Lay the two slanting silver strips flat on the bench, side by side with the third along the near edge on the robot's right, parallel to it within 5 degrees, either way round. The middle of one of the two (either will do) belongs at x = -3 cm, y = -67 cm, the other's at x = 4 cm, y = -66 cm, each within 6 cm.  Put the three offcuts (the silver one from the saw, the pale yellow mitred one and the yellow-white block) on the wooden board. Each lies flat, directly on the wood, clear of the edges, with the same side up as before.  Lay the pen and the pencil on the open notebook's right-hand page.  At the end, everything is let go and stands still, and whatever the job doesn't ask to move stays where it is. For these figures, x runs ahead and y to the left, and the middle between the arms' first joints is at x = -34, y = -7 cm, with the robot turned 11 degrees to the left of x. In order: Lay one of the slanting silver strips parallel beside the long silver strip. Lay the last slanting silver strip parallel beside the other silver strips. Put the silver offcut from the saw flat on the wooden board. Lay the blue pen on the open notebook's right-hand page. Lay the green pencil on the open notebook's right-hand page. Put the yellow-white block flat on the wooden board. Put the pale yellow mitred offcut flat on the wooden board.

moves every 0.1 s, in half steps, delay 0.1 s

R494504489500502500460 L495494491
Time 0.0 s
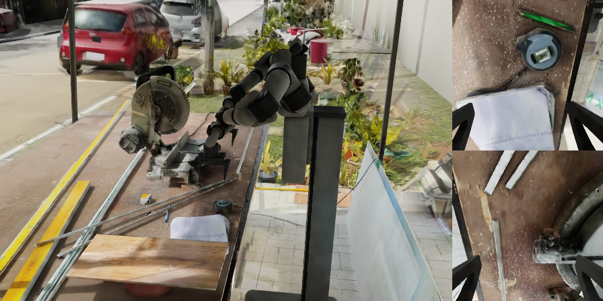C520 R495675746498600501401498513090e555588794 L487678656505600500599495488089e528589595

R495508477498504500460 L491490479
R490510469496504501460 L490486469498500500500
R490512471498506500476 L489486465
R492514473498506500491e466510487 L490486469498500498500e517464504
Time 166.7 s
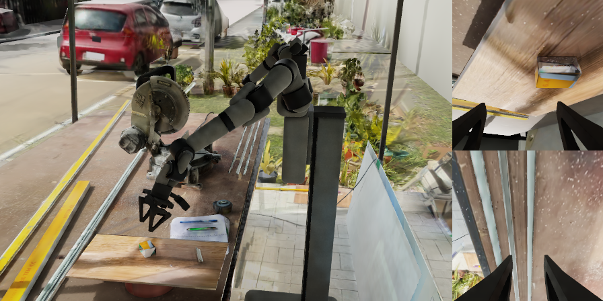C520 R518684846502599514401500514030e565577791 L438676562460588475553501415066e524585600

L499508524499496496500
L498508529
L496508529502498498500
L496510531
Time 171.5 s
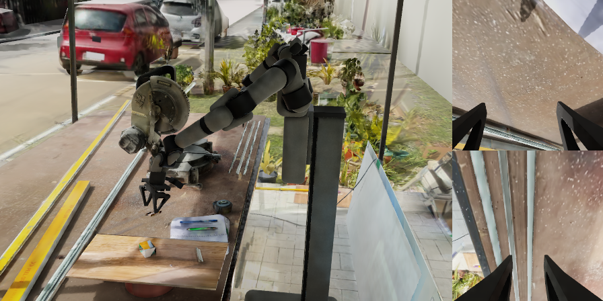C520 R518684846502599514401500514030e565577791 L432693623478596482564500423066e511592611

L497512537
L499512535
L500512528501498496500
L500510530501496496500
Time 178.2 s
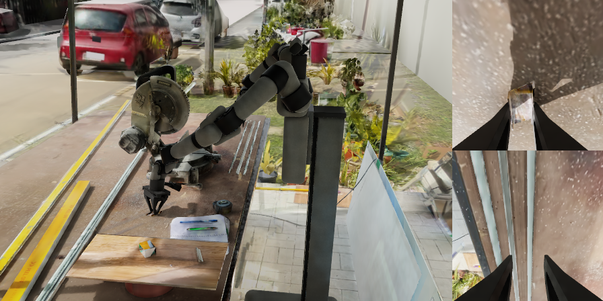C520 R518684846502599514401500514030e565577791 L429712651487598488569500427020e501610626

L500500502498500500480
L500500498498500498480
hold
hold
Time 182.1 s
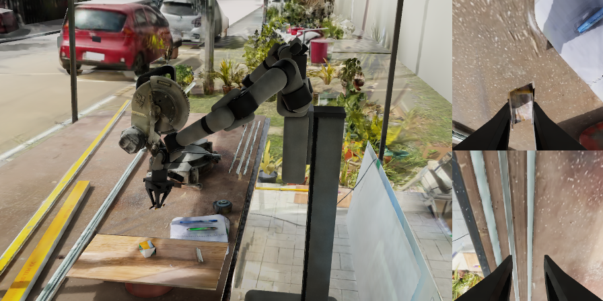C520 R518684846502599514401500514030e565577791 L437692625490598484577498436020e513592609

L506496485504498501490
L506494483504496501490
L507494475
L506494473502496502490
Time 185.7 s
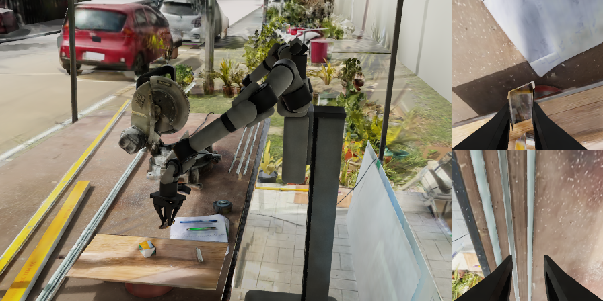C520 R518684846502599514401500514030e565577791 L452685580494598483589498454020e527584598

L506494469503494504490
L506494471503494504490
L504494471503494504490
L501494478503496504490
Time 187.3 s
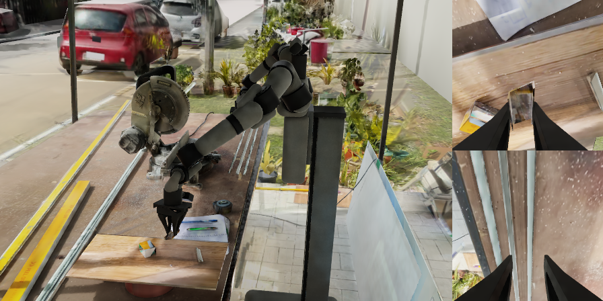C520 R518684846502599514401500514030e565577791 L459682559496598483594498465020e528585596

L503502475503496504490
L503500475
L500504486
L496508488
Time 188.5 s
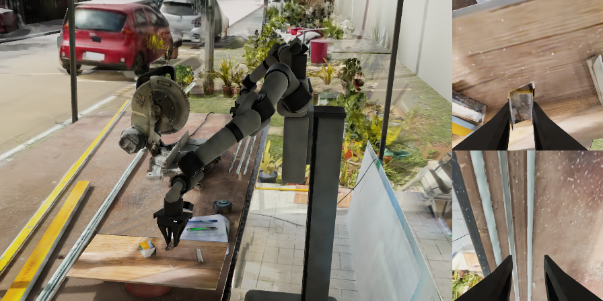C520 R518684846502599514401500514030e565577791 L459686550495598483595499467020e525592596

L507510491
L499506492
L495506495
L494510501
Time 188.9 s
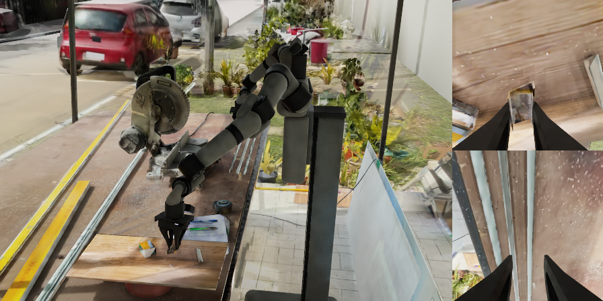C520 R518684846502599514401500514030e565577791 L461687548496598482595498468020e525593596

L494512501503500504490
L494510499
L495510497
L494506501
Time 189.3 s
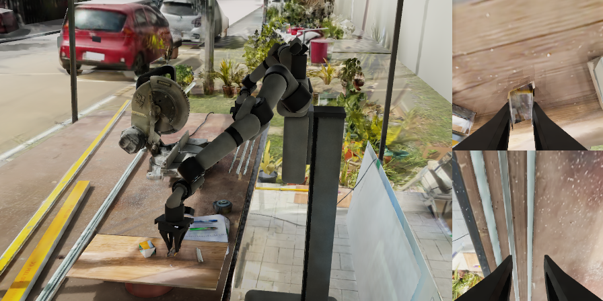C520 R518684846502599514401500514030e565577791 L461689548496598483595498468020e524595596

L494502503
L492500503
L494500503
L494500503
L494500503
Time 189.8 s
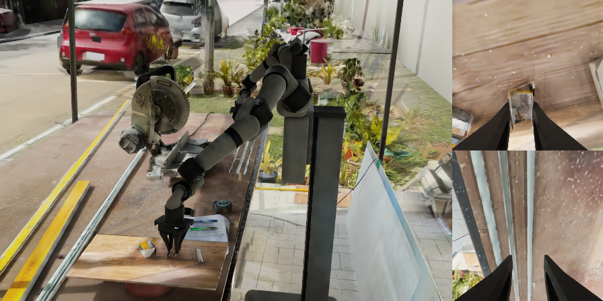C520 R518684846502599514401500514030e565577791 L461690548496598483595498468020e523595597

L496500501
hold
hold
hold
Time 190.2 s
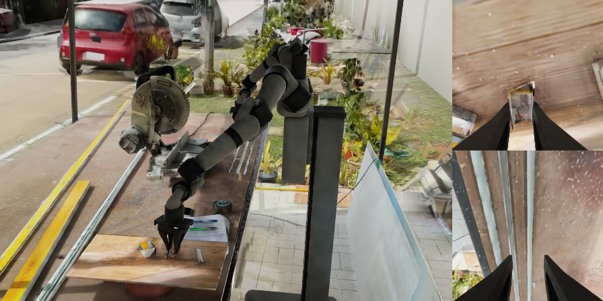C520 R518684846502599514401500514030e565577791 L460690548495598483595500468020e523596597

hold
L500500500500500500519
L500500500500500500519
L500500500500500500517
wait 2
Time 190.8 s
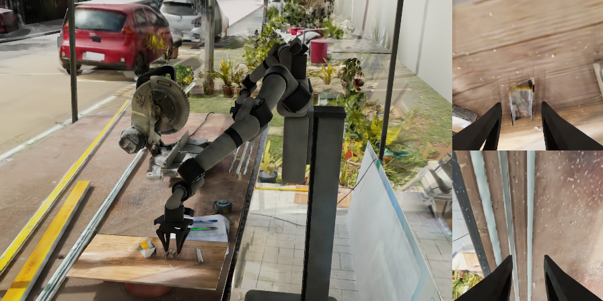C520 R518684846502599514401500514030e565577791 L460690548495598483595500468038e523595597

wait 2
L500488500
L500476500
L500468502
L502464502
L510466499499502496500
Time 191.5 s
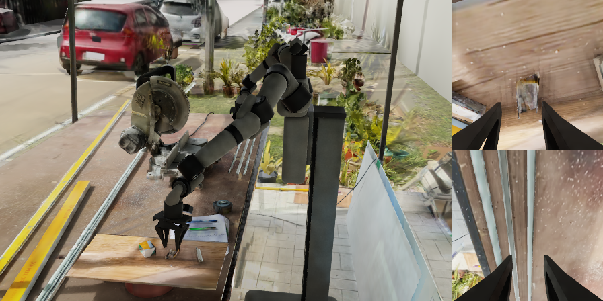C520 R518684846502599514401500514030e565577791 L459686549493599484594501467038e524593596

L510466499
L510466499
L510466503499502496500
L510474501
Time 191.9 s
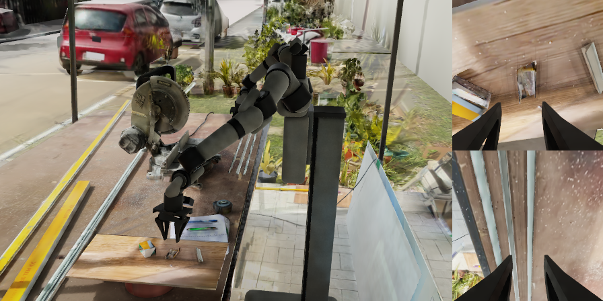C520 R518684846502599514401500514030e565577791 L459681549493599485594501465038e526589596

L512476502499504496500
L515474506501508496500
L515470508501510496500
L513468504501510496500
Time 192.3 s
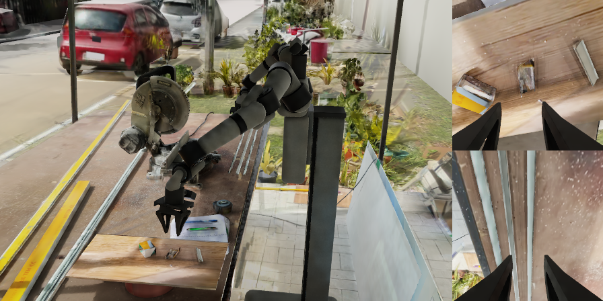C520 R518684846502599514401500514030e565577791 L460675551493599486592501461038e529586595

L515470504501512494500
L515472504499510494500
L514468502497510496500
L515468504499512496500
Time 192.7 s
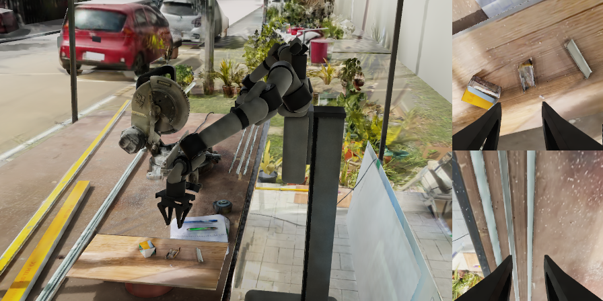C520 R518684846502599514401500514030e565577791 L461670554493599489588501453038e531583595

L519472505501512496500
L515472506499510496500
L511468507499510496500
L513470508501512496500
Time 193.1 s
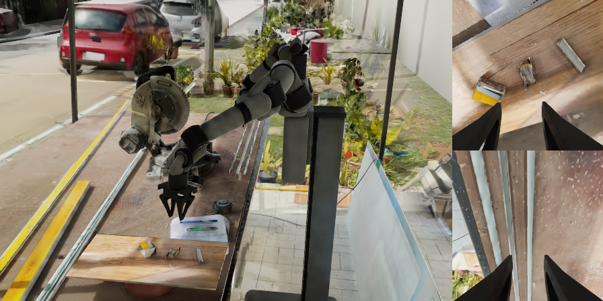C520 R518684846502599514401500514030e565577791 L463664556493599491584501446038e533580594

L517472504499512496500
L515470504499512496500
L511468507500512498500
L506480503498506498500
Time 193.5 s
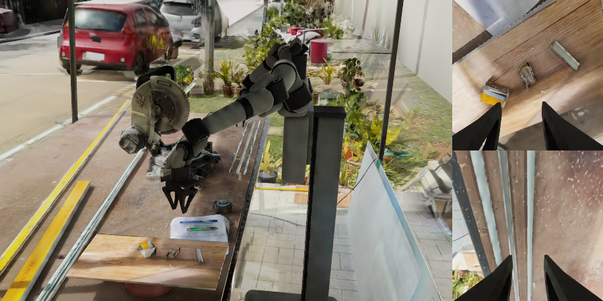C520 R518684846502599514401500514030e565577791 L465660558494600494579501439038e535578594

L504490497
L506496497
L506498497
L506498497
L505498495
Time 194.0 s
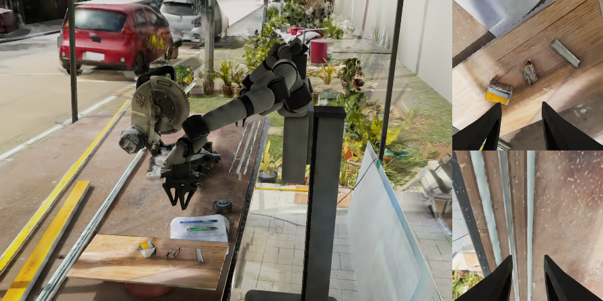C520 R518684846502599514401500514030e565577791 L465658559494600494578501437038e535577594

L505498495
L504498497
hold
hold
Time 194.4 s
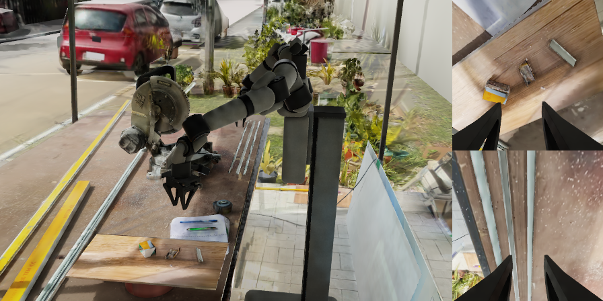C520 R518684846502599514401500514030e565577791 L465657558495600492578499437038e536576594

hold
hold
hold
hold
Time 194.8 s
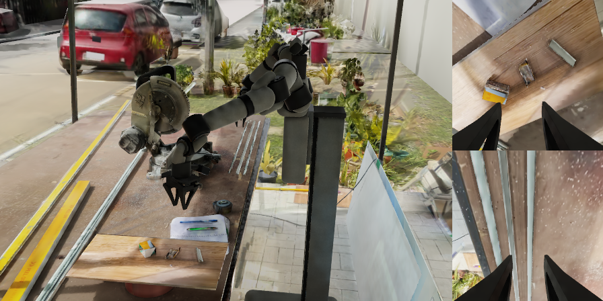C520 R518684846502599514401500514030e565577791 L465657558495600492578499437038e536576594

hold
hold
hold
hold
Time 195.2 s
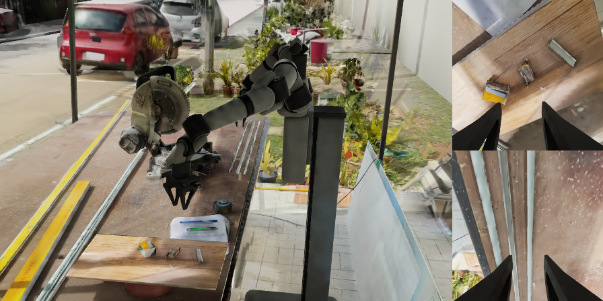C520 R518684846502599514401500514030e565577791 L465657558495600492578499437038e536576594

hold
hold
hold
hold
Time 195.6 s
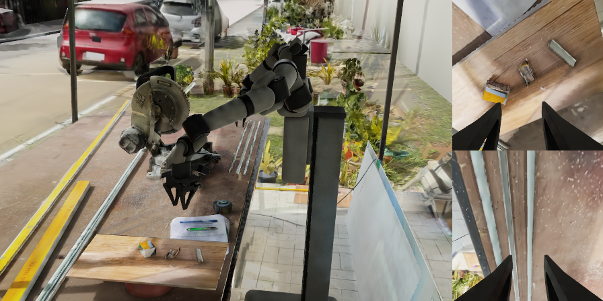C520 R518684846502599514401500514030e565577791 L465657558495600492578499437038e536576594

done
